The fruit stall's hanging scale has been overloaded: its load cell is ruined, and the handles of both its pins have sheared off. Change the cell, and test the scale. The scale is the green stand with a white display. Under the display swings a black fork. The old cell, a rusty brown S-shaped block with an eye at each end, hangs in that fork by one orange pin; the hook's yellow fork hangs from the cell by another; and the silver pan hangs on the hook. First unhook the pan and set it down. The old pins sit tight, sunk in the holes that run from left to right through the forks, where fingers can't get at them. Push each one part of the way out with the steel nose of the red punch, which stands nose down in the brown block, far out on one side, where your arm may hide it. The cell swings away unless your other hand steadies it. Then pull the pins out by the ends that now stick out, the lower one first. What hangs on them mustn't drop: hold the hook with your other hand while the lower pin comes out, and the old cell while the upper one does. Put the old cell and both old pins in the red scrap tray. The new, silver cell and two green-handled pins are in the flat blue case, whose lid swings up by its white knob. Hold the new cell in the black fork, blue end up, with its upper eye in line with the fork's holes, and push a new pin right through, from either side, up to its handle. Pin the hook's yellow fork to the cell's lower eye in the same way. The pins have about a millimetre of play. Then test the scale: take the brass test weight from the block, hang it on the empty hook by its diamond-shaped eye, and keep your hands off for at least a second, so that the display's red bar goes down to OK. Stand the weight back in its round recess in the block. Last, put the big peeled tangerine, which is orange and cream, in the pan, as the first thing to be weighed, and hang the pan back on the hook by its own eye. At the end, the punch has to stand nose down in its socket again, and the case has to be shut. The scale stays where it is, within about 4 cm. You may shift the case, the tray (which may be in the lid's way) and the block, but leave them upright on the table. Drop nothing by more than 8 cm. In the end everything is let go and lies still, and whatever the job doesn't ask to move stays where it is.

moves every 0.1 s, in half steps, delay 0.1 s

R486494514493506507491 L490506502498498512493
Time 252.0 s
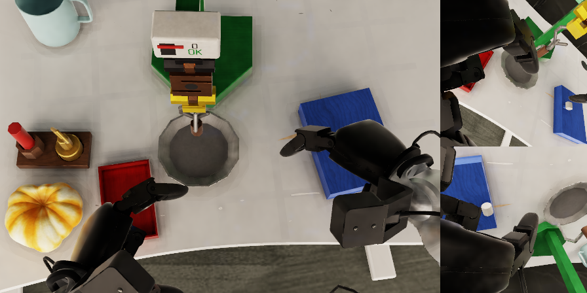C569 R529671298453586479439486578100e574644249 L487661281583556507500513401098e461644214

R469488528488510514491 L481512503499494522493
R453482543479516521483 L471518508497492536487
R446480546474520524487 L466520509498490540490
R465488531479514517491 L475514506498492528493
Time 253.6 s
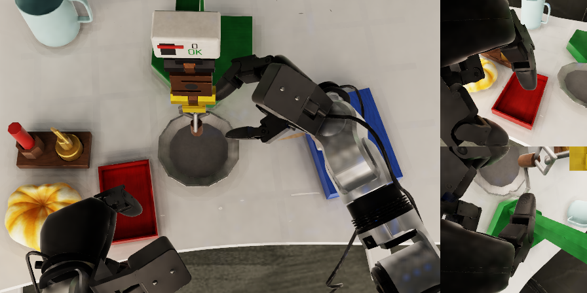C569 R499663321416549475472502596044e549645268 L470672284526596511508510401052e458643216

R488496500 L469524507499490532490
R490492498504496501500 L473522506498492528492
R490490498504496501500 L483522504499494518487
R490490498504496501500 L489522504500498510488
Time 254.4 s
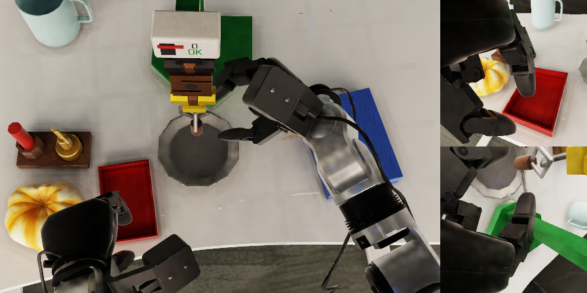C569 R498663321417549474471501596044e548645268 L466680285511599511511510401032e459644218

L497516504
L497512504
L495506503
L495502503
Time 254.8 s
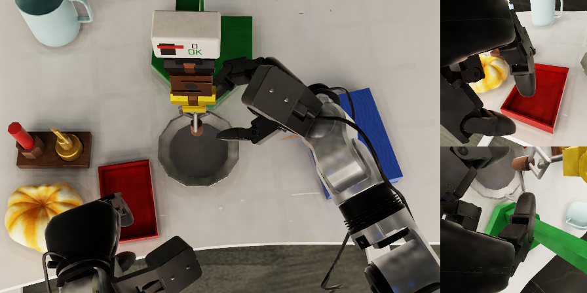C569 R498663321417549474471501596044e548645268 L466682285509599511510510401032e459644218

L495500503
L495498503
hold
hold
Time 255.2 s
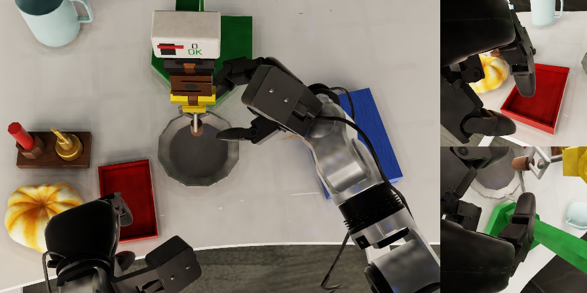C569 R498663321417549474471501596044e547645268 L466682286509599511510510401032e459644218

hold
hold
R486508496 L500518502500498500500
R475514492 L499536504
R465522489498500500495 L501552504500496502495
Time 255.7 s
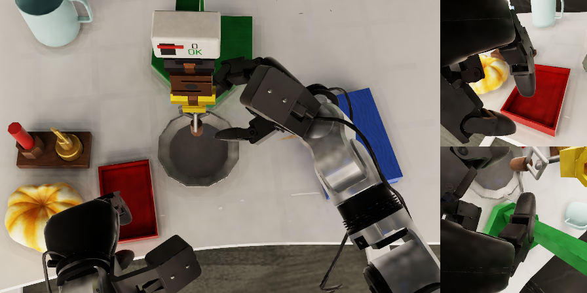C569 R495663320416548474471500596044e546645268 L465684286507599512511511401032e460645219

R468526487498500500495 L506556503498498500495
R479520491500500498460 L506540501498498500471
R492514497501500496460 L504520499498500498473
R500508498501500496472 L505508497498500498483
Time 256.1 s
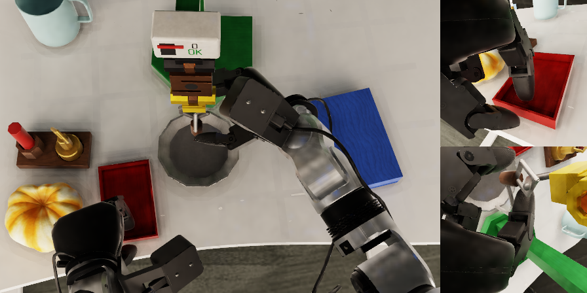C569 R491666319416548475471500596015e544645267 L465691287505599512513511401005e461646221

R500506498498500498488 L504502499
R500506498498500498488 L504502499
R500506498498500498488 L506502499
R500500500500498498490 L518502487
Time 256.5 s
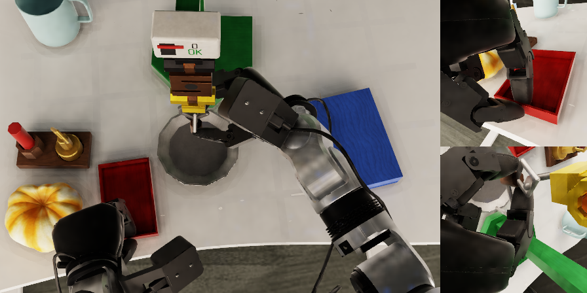C569 R491666319416548474471500596015e544645267 L465691287505599512512511401002e462646221

R500492500 L532502477500496498500
R510480500 L545500468
R522470501 L548500467498496498500
R524470502 L550500465498498498500
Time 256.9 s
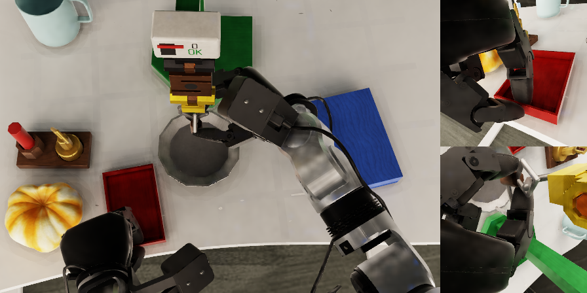C569 R492664319417549473470501595015e544645267 L470691283505599513516512402002e465646218

R524478502 L550500465498496498500
R532486501 L536500477498500498525
R540490500 L522500487500502498525
R530492503 L511498496500502498521
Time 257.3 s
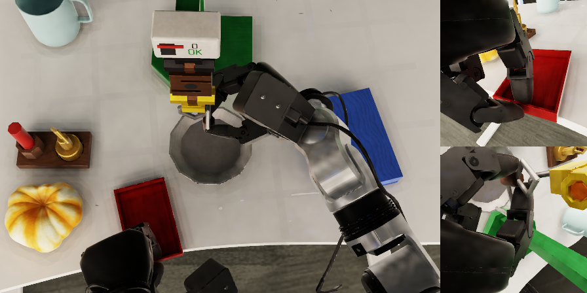C569 R497662318418550473470501595015e547646266 L475691279506599512518511402010e468646214

R514492502 L509500495500502498514
R504492503 L498474500500502498511
R502494502 L488448502500500498508
R502494502 L467436517500494500509
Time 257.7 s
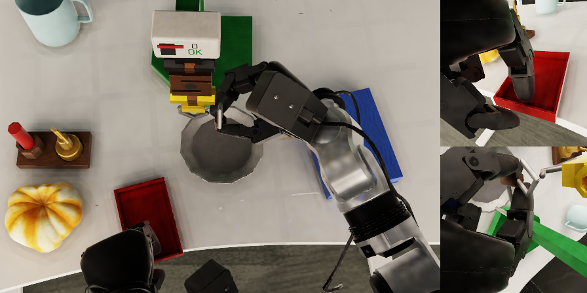C569 R499662318418550473470501595015e549646266 L474687279506599512518511402019e467646214

R502494502 L455440532500488500509
R502496502 L452450535500486500508
L450456537500484500510
L445460540500482500509
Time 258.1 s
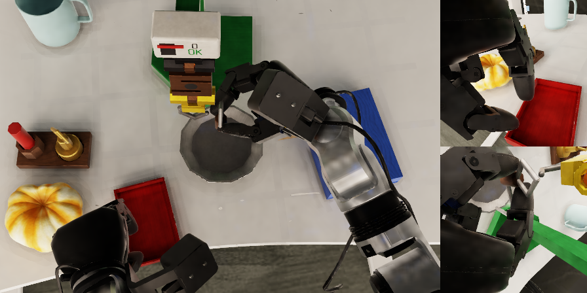C569 R499661319417549474470501595015e549646266 L467678285505599513524511404023e463646218

L441462544500480500508
L441464544498478498511
L439468541496478497510
L437468541496478499509
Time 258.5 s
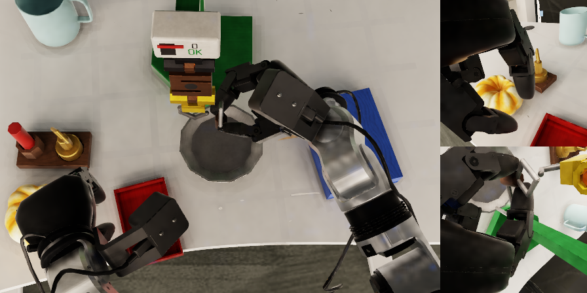C569 R499661319417549474470500595015e549646266 L457671294503599515534513407028e460646227

L437468541498478500511
L437468543498478500510
L437468543498478498509
L434472547498478498509
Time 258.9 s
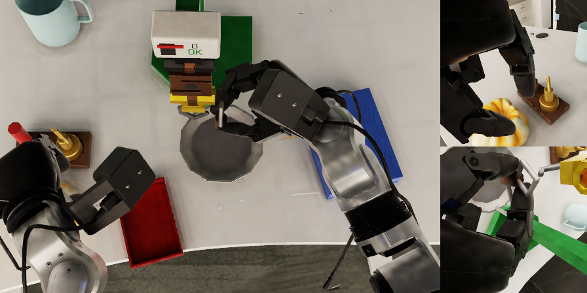C569 R499661319417549474470500595015e549646266 L447664302501599515544513411033e456644236

L434476549498480498508
L439482543498482498507
L447500541498486500506
L456514538498492500506
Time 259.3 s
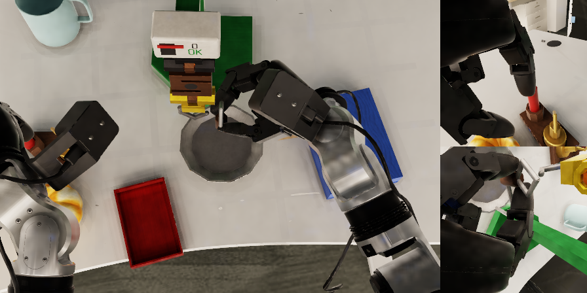C569 R499661319417549474470501595015e549646266 L438661310500599514553512416036e454641245

L464520535500494498505
L476514527500498498505
L482512524
L485510522
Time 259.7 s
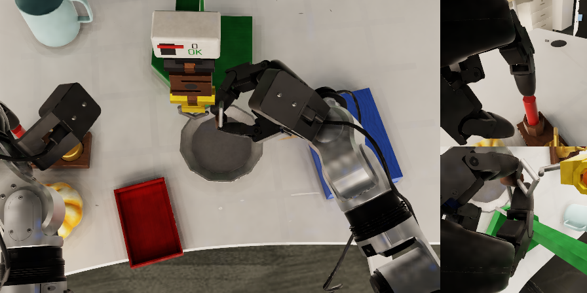C569 R499661319417549474470501595015e549646266 L433665315499599513554511417036e454639251

L487508520
L489506517
L491504517
L491502519
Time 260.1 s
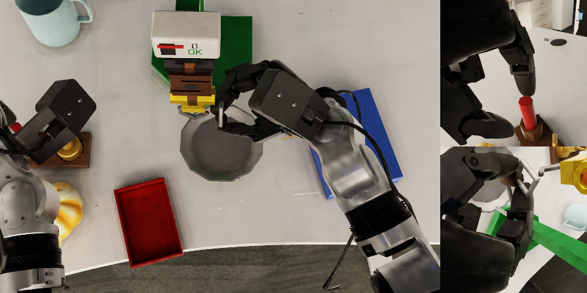C569 R499661319417549474470501595015e549646266 L431668317499599512554511417036e454637253

L491502519
L491500517
L496498512
L498494510
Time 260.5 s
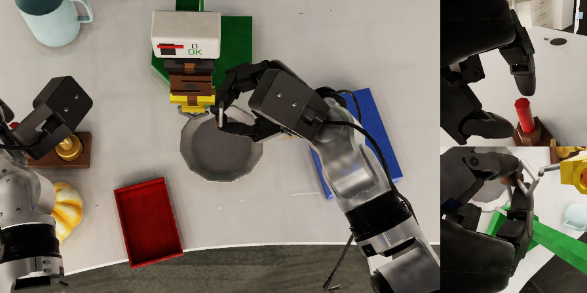C569 R499661319417549474470501595015e549646266 L430669318499599512554511417036e455636255

L501490508
L501490508
L501490508
L501490508
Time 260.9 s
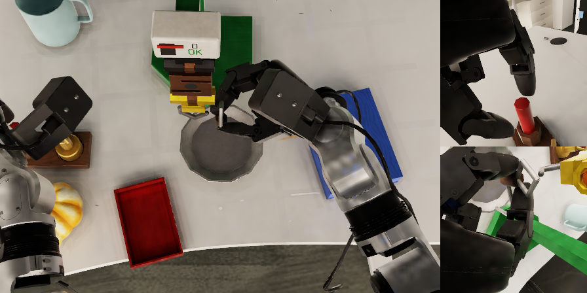C569 R499661319417549474470501595015e549646266 L430669319499599512554511417036e455636255

L499492506
L499494504
L498496502
hold
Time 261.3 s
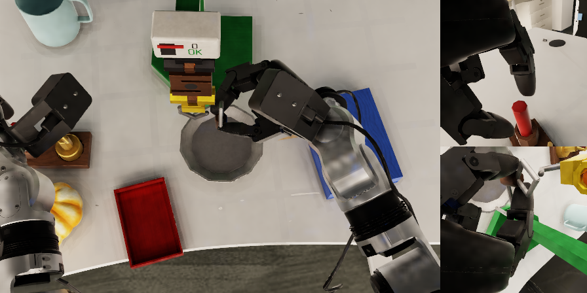C569 R499661319417549474470501595015e549646266 L430668319499599514554512417036e455636256

hold
R515504510500504500490 L498516502
R531508523500510500490 L498532502
R544510533500514502490 L500548502498498498500
R545510535500516502490 L502552502
R544514533500516502490 L502538500498500498462
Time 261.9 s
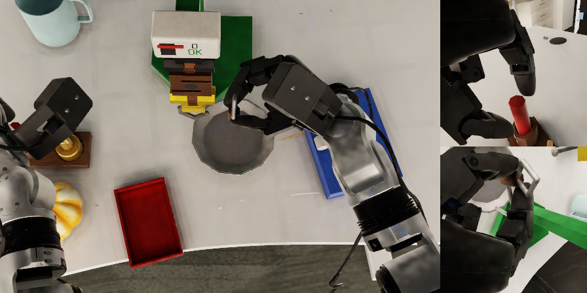C569 R505663323415549479477501597015e551645267 L429674320499599514555512417036e456636257

R540518530500516502490 L503522496498500498462
R529524521500510502490 L504508499498502498474
R516530513500506502490 L504506499498502498486
R507534505 L504506499498502500487
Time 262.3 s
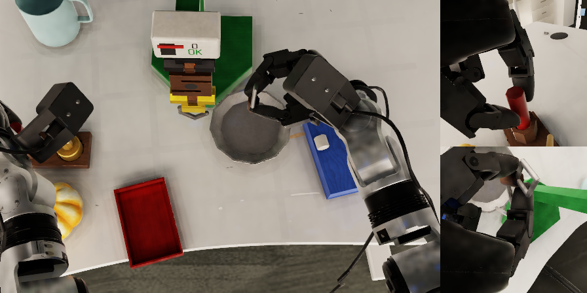C569 R510667327414548485483501599015e552645268 L429676320499599514555512417017e456635259

R504536503 L504504499498500500487
R500522500 L504482499
R498510500 L504458499
R500502500500500500529 L504432499
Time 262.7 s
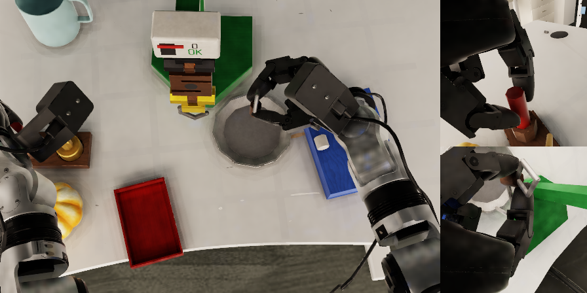C569 R511671328413548485483500599015e552644269 L430674319501599512556510418017e455635258

R500502498500500500529 L502418498
R500502498500500500524 L506414487
R500502498500500500515 L510414477
R500502498498500500511 L512424476
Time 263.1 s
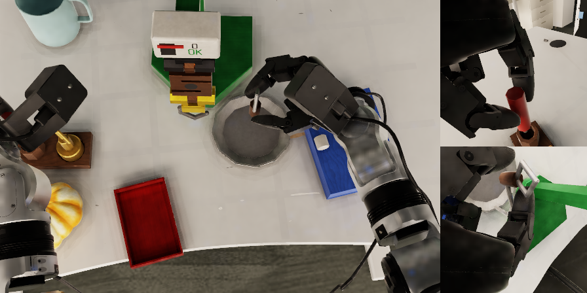C569 R511670328413548485483500599031e552644269 L431661317502599512555509417017e452635254

R518484501498500500508 L519422481507504491490
R534464503498500500507 L525420482512508477490
R534438501502504502507 L524430489513508468490
R525424498503506505506 L521448495514508464490
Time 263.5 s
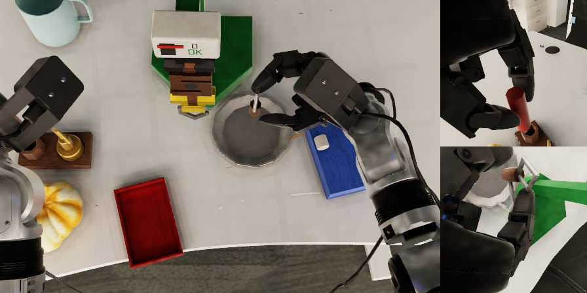C569 R515666328413548485483500599035e554645268 L436649315513598516552507415017e450634252

R513436494501504504506 L512470500510506471490
R500436490504506503507 L508472503512506476490
R488434484503508505507 L510474503510508473490
R483430481503508505506 L510474503510508473490
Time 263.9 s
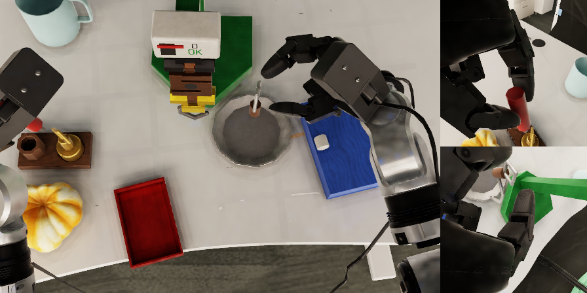C569 R514653326411544489486497599037e555645267 L439645315530593519549502413017e449634251

R479430481504508503508 L510478503510508471490
R477432478504510503507 L511478506511506469490
R477432480506510503506 L511478506511506469490
R477432480506510503506 L513478506511508469490
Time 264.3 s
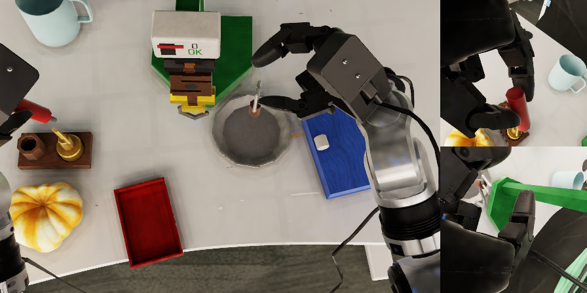C569 R510640322409541494490494599039e552645267 L442642316547586522545499411017e449633252

R477432480506510503506 L514478504509508469490
R477440480504510503506 L514480504508508471490
R463474488502508500500 L514478504511510467490
R448504494500506498500 L517474505512512461490
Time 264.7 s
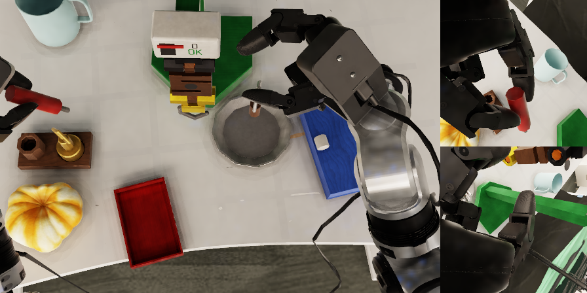C569 R505629319408538499495489599040e548644270 L444639317562575523540495408017e450633254

R462516500 L521470507515512458490
R483512504 L523470508515512456490
R499506504 L523472508515514456490
R500504502 L521470505515514456490
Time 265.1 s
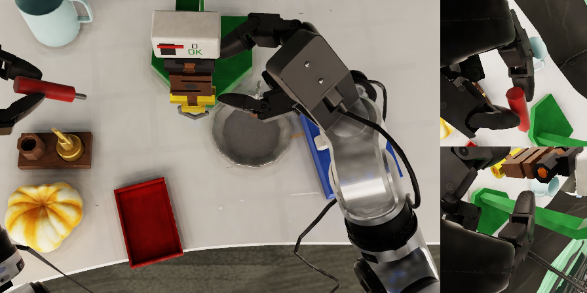C569 R500630319408538499495490599041e545644269 L448635318581555523531493405017e451633256

R500504502 L521470505515514456490
R502504502 L523470506515514456490
R502504502 L525470508515514456490
L525470506515514456490
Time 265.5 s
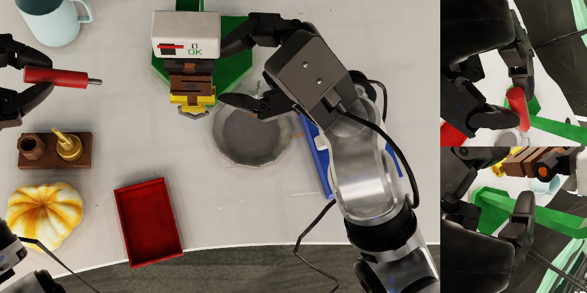C569 R500631319408539500496490599041e545644269 L453631319593530519522493403017e453633259

L523470506515514456490
L523468506515516456490
L534472505512514461490
L540478504511512467490
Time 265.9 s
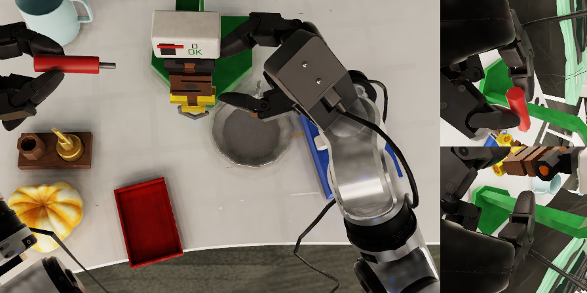C569 R500631319408540501496490599041e545644269 L457627321599504513514495401017e456633261

L538480502510508475490
L530484501506504487490
L525490498505502495490
L523494497
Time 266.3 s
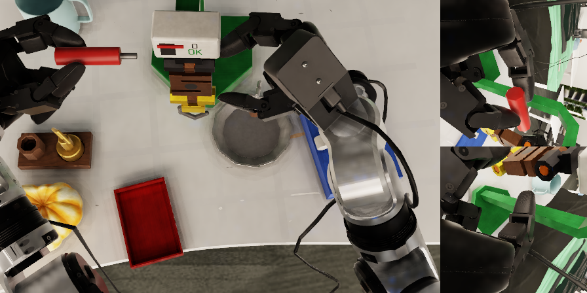C569 R500631319408540501496490599041e545644269 L463625321599493511511497401017e459635262

L523494497
L520494499
L522494499
L522496499
